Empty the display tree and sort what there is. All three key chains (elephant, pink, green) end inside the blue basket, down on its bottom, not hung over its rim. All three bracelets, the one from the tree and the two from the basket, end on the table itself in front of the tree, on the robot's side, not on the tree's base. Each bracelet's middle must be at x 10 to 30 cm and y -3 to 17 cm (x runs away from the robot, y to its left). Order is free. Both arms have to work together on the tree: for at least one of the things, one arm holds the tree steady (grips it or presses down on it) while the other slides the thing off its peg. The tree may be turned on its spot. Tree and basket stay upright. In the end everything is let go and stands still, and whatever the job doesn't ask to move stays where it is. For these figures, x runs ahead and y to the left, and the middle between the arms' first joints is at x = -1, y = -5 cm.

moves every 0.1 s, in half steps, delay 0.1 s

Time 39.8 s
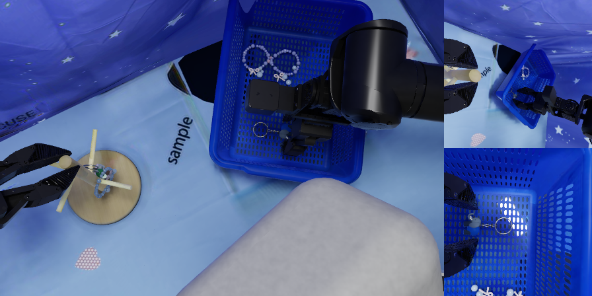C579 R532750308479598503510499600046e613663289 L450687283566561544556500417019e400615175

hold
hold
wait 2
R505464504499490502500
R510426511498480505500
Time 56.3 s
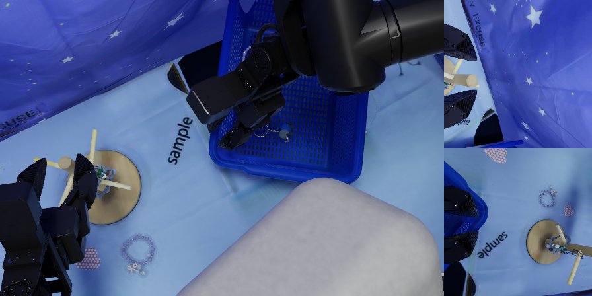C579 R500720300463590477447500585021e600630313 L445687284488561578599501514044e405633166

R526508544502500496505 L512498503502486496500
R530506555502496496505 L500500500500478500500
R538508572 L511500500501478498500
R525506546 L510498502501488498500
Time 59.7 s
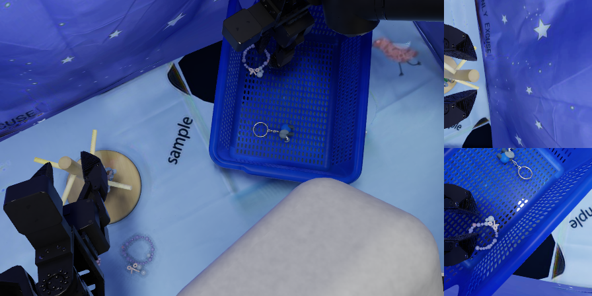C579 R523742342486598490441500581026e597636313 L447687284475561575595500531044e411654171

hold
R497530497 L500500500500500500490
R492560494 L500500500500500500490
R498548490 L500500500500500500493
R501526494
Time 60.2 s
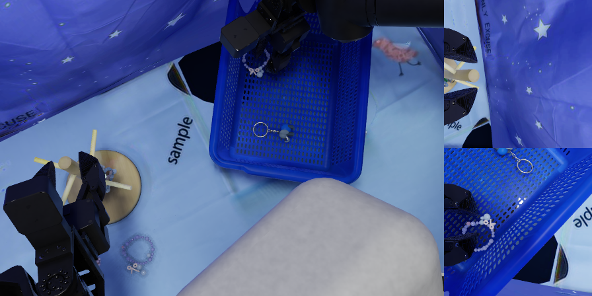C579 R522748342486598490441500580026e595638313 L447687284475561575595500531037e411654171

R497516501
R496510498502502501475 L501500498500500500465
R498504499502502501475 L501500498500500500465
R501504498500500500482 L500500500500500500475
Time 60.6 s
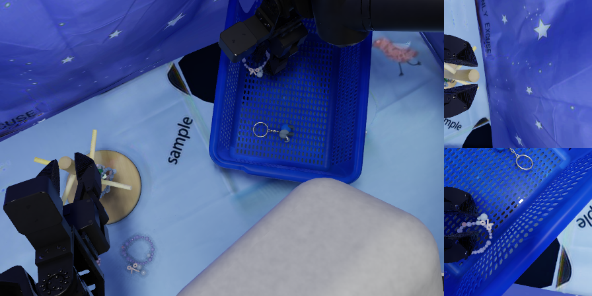C579 R521751342486598490441499581012e593640312 L446687284475562575595500531022e411654171

R503504497 L500498500500500500483
R503504497 L500498500500500500483
R503504497 L500500500501500498483
R504474500
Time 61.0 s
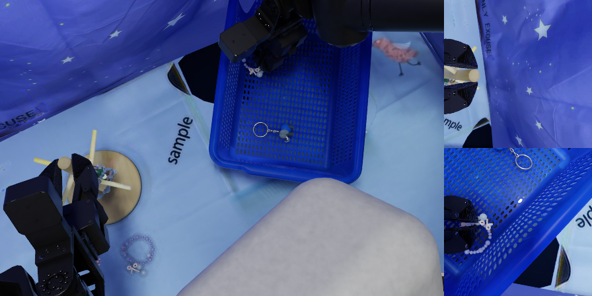C579 R521751342485598490441499581003e594639312 L446687284475562575595500532019e411653171

R506444501497500503498
R502432505
R499426508496502509498
R497426503493500510498
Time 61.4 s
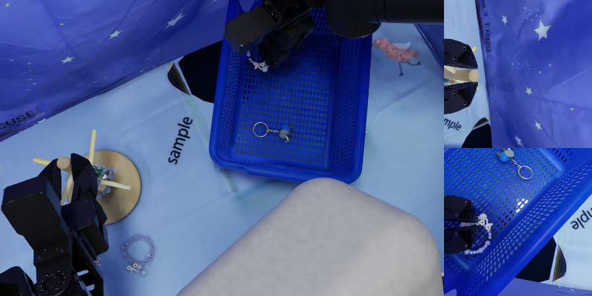C579 R523742341484598488441500581003e598636312 L446687284475561575595500532019e411653170

R500432509493500510498
R497456503497500507498e523496493
R498464504498502505498e518500493
R496464498495500507498
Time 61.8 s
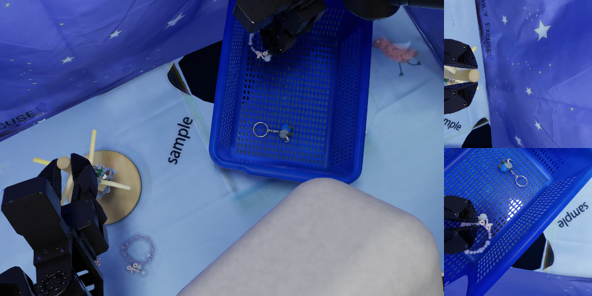C579 R524731342479597485441500581003e604632311 L446687284475561575595500532019e411653170

R499464502497500507498
R497468503
R497472501497500503498
R496476500
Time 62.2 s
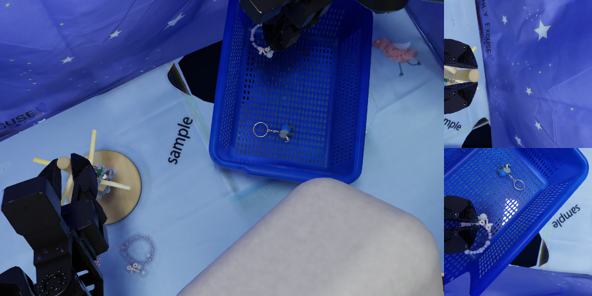C579 R524726342477596483441500580003e606631310 L446687284475561575595500532019e411653170

R498480504498502504498
R499482502
R497482501
R496480500498500504498
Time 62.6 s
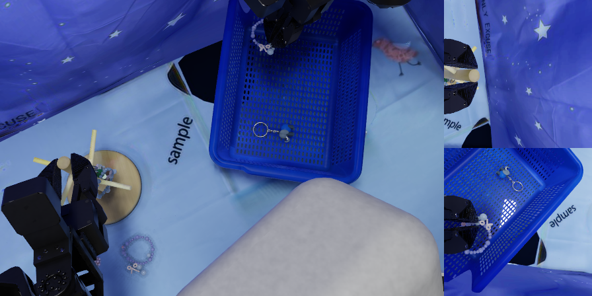C579 R524724342476595482441500581003e607630310 L446687284475561575595500532019e411653170

R497482501
R497488501
R496492498
R496492498
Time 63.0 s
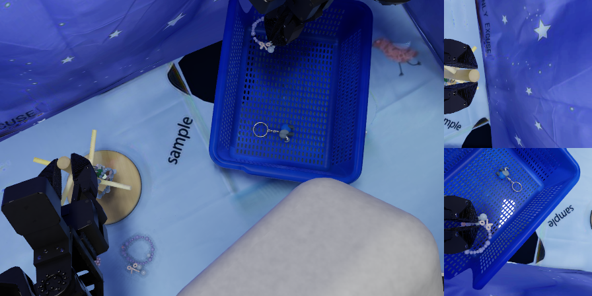C579 R524722343475595482441500581003e608630310 L446687284475561575595500532019e411653170

R496492498
R496492498
R496492498
R497496501
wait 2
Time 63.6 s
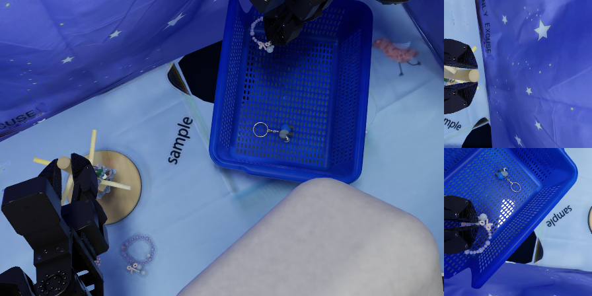C579 R524721342474595482441499581003e608629310 L446687284475561575595500532019e411652170

hold
R486498472 L502500501500510500490
R474498445 L503500499500520500490
R465498430501500498498 L495500498498520504490
R480500456 L491500496498512504490
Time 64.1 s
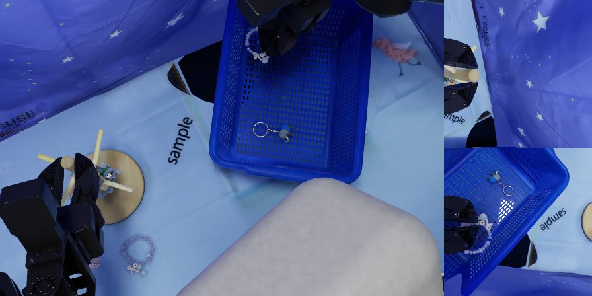C579 R521721336475595482442500582003e608629310 L448687284483562577598499522019e408645168

R475498452 L490500498501512503490
R474500445 L494500499501518503490
R466498428501498498498 L492500499498522504490
R478500451 L490502498498514505490
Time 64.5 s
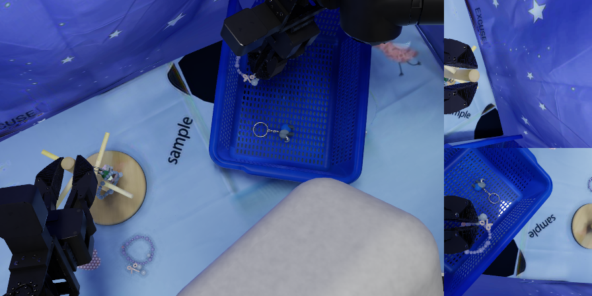C579 R516721326476596483443500582003e607630311 L449687284494561579600498509019e405631165

R475498452e486516502 L485500500501510503490
R474500445503502499498 L491500500501518503490
R464500427 L487500501500520500490
R476500450 L487500501499512502490
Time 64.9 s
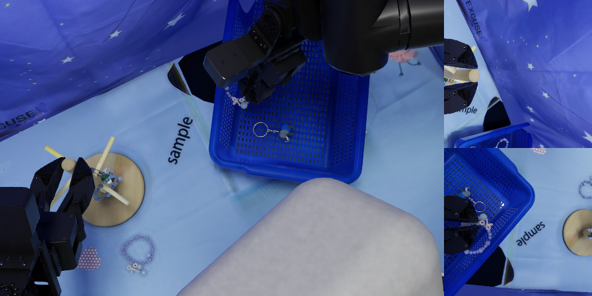C579 R511721315477596484444500583003e603633312 L449687284504561579600499495019e408635160

R477500453501500498498 L487500501501510503490
R474500445 L491500500501518503490
R463498425 L488500501499520502490
R477500453 L488500501499510502490
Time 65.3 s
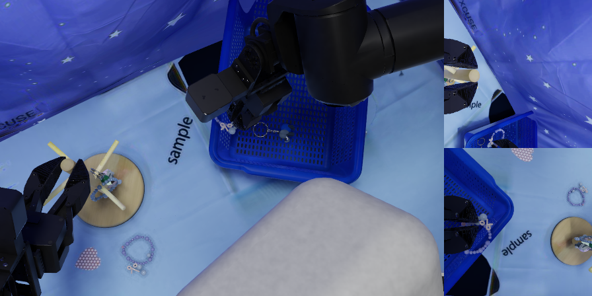C579 R506721304478596485444500583003e597636313 L449687284515561578598499482019e410637157

R478498451501500498498 L488500501501512503490
R475500443 L493502501501518503490
R463498425 L488500501499520502490
R477500453 L489500500499512502490
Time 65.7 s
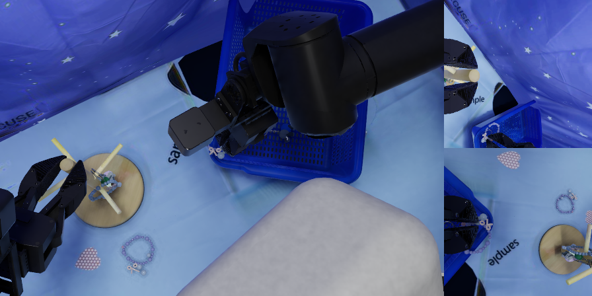C579 R502721294479597486445500583003e588641313 L449687283525561575595499469019e410637156

R477498453500500500498 L488502501501512503490
R474500445 L491502500501518503490
R464498423500498500498 L491502500499520502490
R476500450 L491502500499512502490
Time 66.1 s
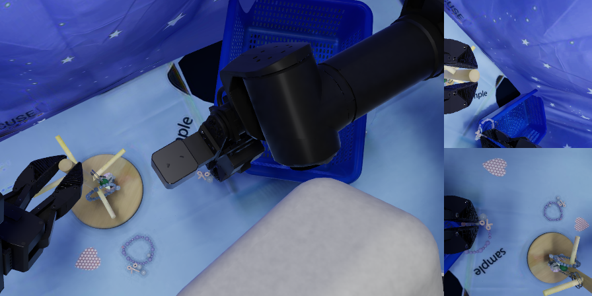C579 R497721283480597487445500584003e578648311 L449687283534561571590499457019e410636157

R476498461503502499498e440476506 L490502502499512502490
R472502450503504497498e429478503 L491502500499518502490
R467504435e416490491 L491502500501520503490
R478504462 L490502502501512503490
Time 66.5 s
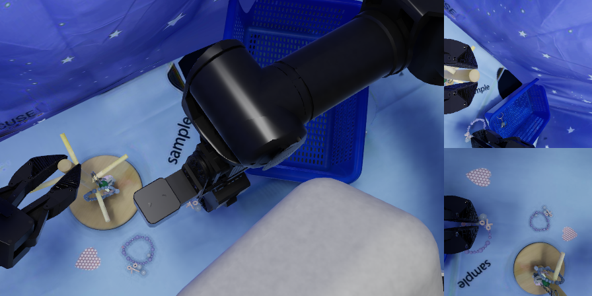C579 R492721271480597488446500584003e566646311 L449687283543561566584499446019e408633159

R483524469502500496498 L492502503499512502490
R479540458502502495498e451510483 L493502501499520502490
R480550441e445508480 L491504500499522502490
R492532474 L488504503501510503490
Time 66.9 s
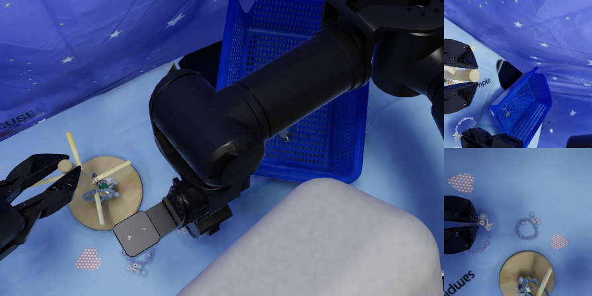C579 R487726262482598488447500585003e556648308 L450687282552561560576499435019e406630161

R497542488503500497498 L490504502501512503490
R492562488503502497498e480504491 L493504501501518503490
R497572483e478500490 L490504502498520504490
R503548497 L490504502498512504490
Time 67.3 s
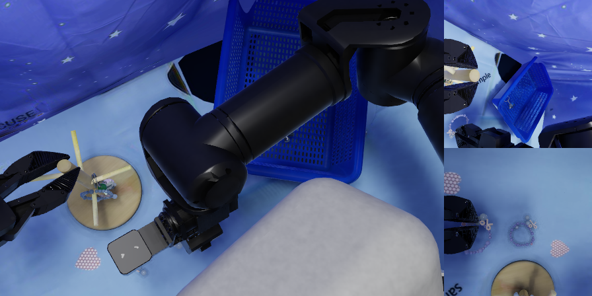C579 R484736258483598489448501585003e551649306 L450687282559561553567499426018e404625165

R504540502503500497498 L490504502499510502490
R498540499 L490504502499510502490
R501540498e488498497 L490504502501510503490
R501532498e487494499 L493504501501508503490
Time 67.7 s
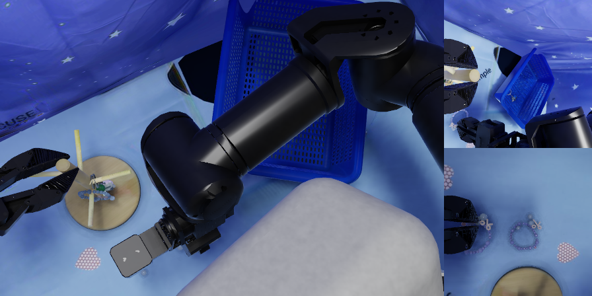C579 R484744257484598490448500585003e550650305 L449687282564561547560499420018e402620170

R502524505 L493504501
R500520504 L493504501499504502490
R499516502 L493504501
R501516498 L493504501499504502490
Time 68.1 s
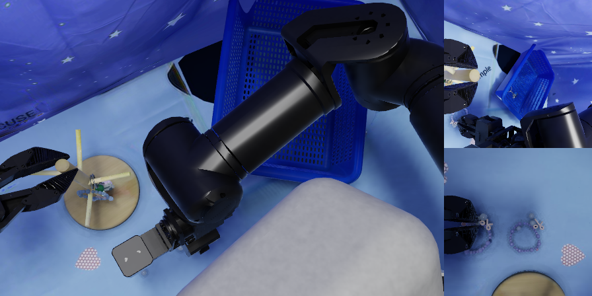C579 R484748258484598490448500585003e548650305 L449687282566561545556500417018e401617172

R501514498 L495504502
R500514500 L495504502499502502490
R500514500501500498498 L495504502501502503490
R500512500 L493504501
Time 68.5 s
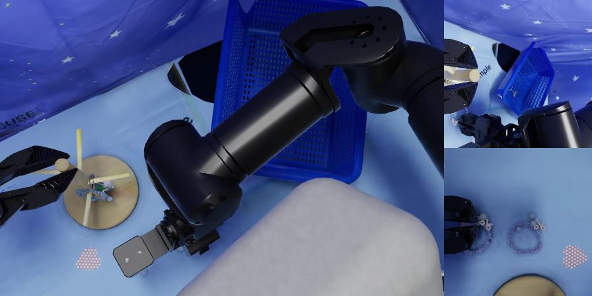C579 R484750258485598490448500585003e548651304 L449687282567561543554500416018e401616174

R500506500 L493504501
R502504501 L493504501
L495504502
L495504502
L493504501
L493504501
L495504502
L495504502
L493504501
L493504501
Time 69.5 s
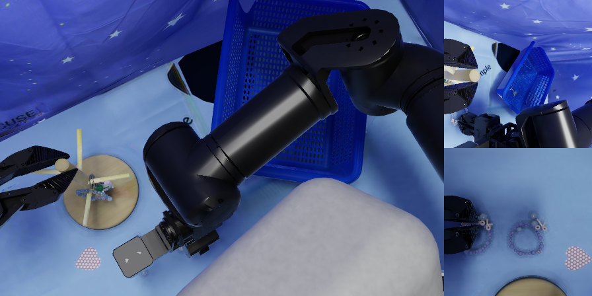C579 R484752258485598491448500585003e548651303 L449687282567561543554500416019e401616174

L495504502
L495504502
L493504501
R500500500502500501520 L493504501
R500500500502500501520 L495504502
R501500498498500499516 L495504502
R501498498498500499507 L493504501
L493504501
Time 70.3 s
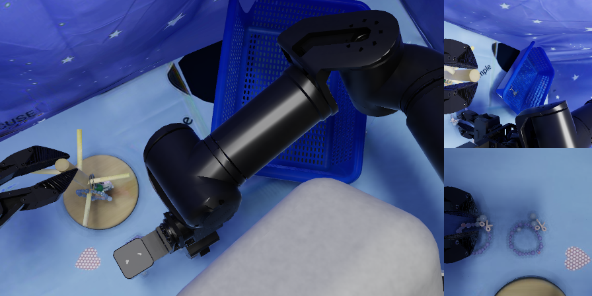C579 R484752257485598491448500585021e548651303 L449687282567561543554500416019e401616174

L495504502
L495504502
L493504501
R500466504496506514500 L493504501
R501434507490510528500 L495504502
R499430513487512534500 L495504502
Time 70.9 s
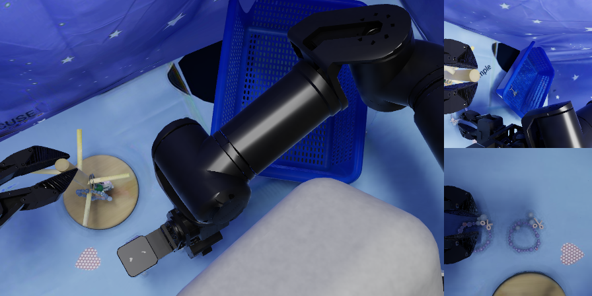C579 R484747258478597489450498587022e553651306 L449687282567561543554500416019e401616174

R489442519489510535500 L493504501
R487454525487510534505 L493504501
R486462527487510534505e607504501 L493504501
R489470530488512532506e602508493 L493504501
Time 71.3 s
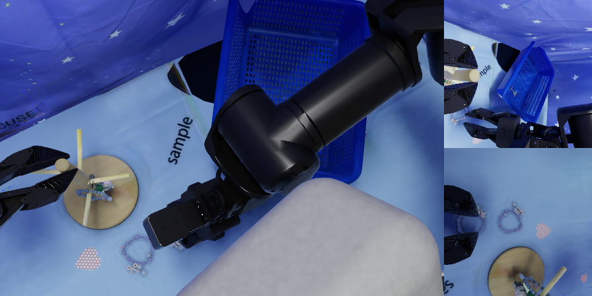C579 R480736262453587484458494591024e575648311 L449687282567561543554500416019e401616174

R487470525486512531500 L495504502
R487470529488510532506 L495504502
R490474528486510531500 L495502502
R490476528487512529506 L495502502
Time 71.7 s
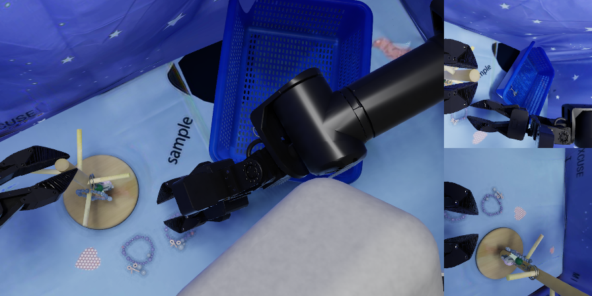C579 R476727269431570481467493594030e594649309 L449687282567561543554500416019e401616174

R490478533489512530500 L496504500
R488476532488510532505 L496504500
R490480533487512529500 L495502502
R487478534487512529505e528532466 L495502502
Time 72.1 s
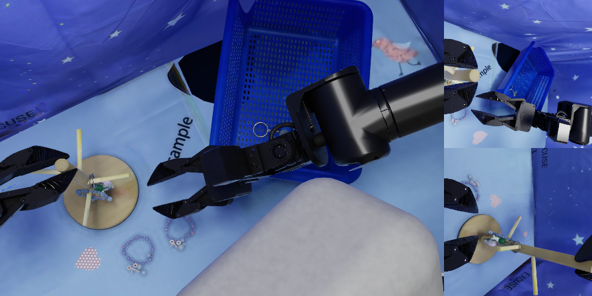C579 R472720275415549482476494597035e604652304 L449687282567561543554500416019e401616174

R485476533488512532500e520538465 L496502500
R485478535488512532506 L496502500
R485480533487510529500 L496504500
R491490520493506516500 L497504501
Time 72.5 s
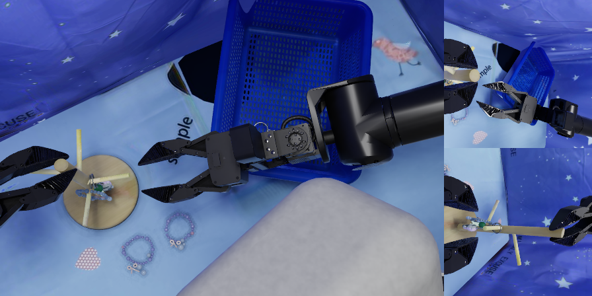C579 R468713282404525486485499599040e607658298 L449687282567561543554500416018e401616174

R499506506 L497502501
L497502503
L497502503
L497502501
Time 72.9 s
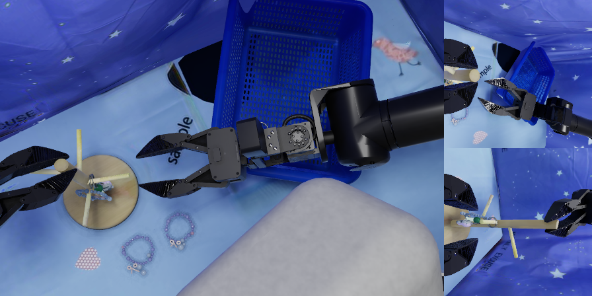C579 R468713283403521487487500599042e607660297 L449687282567561542554500416018e401616174

L496502500
L495502502
L497504501
L497502501
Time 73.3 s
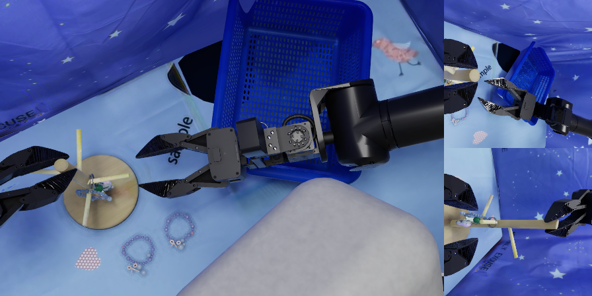C579 R467713283403521487487500599042e607660297 L449687282567561543554500416018e401616174

L497502503
L497502503
L497502501
L496502500
L495502502
L497502501
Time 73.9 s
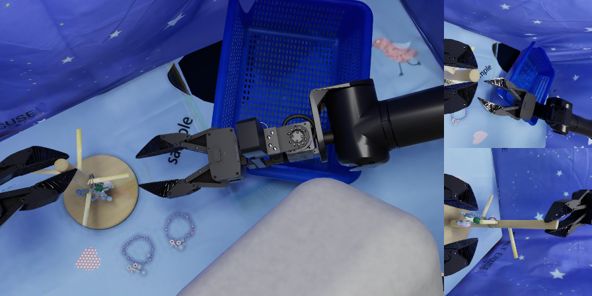C579 R467713283403521487487500599042e606660297 L449687282567561543554500416018e401616174

L497502501
R470504493 L497502501
R441508489 L497502501
R441504489 L497502503
R443506495500504500500 L497502501
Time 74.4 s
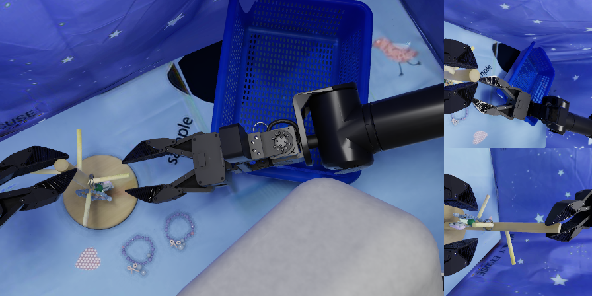C579 R460714281403520486486500599042e601663297 L449687282567561543554500416018e401616174

R437512494 L497502501
R449506491 L496502500
R470506500e479518488 L496502500
R477508503e485516489 L497502501
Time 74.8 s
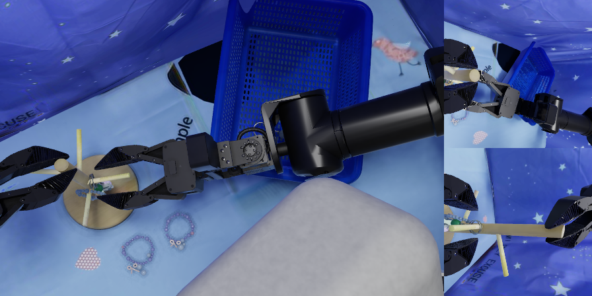C579 R450715279403520488487499599042e592667297 L449687282567561543554500416018e401616174

R487504501498502499469 L497502501
R496502500500500500469 L497502501
R501502503500500500476 L497502501
R502502501500500500488 L497502501
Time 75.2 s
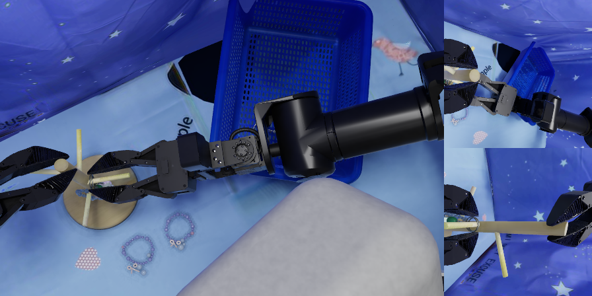C579 R447716279403520488488500599024e590669295 L449687282567561543554500416018e401616174

R500502500500500500488 L497502501
R500502500500500500488
R516496503
R531490505
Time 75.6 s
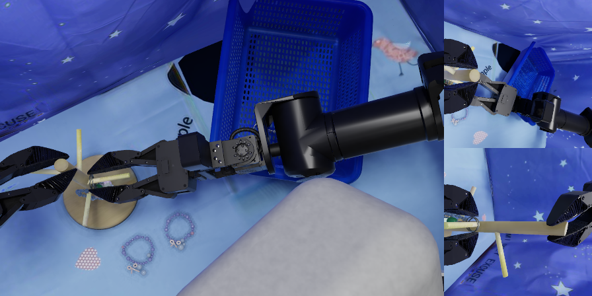C579 R448716280403520488488500599024e591669295 L449687282567561543554500416018e401616174

R553488508
R567486506
R547496503
R548496501
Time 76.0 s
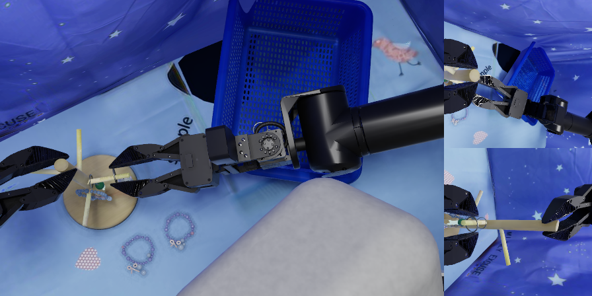C579 R458713282403520489488499599024e600665296 L449687282567561543554500416018e401616174

R561488501
R552498506
R527466499e538482493
R515432496e538474499
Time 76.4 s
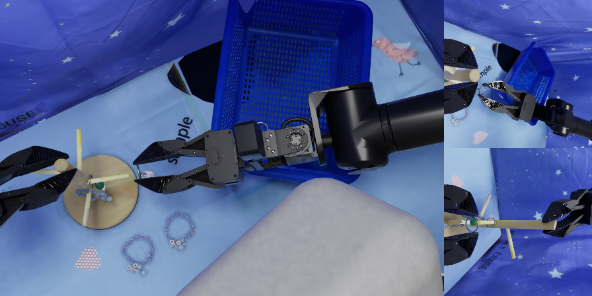C579 R467711282403521488488500599024e608660295 L449687282567561543554500416018e401616174

R512410503
R511412505
R505446504
R501478503
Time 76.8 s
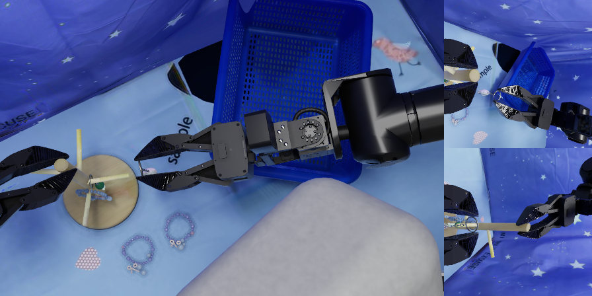C579 R469696282403520488487500599024e614655296 L449687282567561543554500416018e401616174

hold
hold
hold
hold
hold
